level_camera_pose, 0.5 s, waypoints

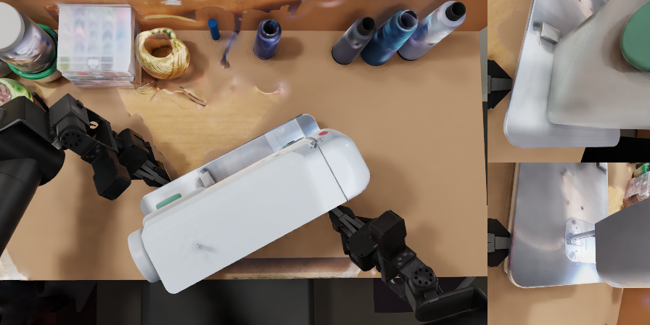R 208 798 -48, -49 68 54, 81 12 58, 0. L -125 807 18, 61 69 -40, -71 23 -67, 0. Camera 854, 4 100 6, 100 -4 0
R552700238451568554581512558000 L469702254561569460429523433000

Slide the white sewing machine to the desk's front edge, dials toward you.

R549693251444564553573506568000 L467696245565566461436520426000
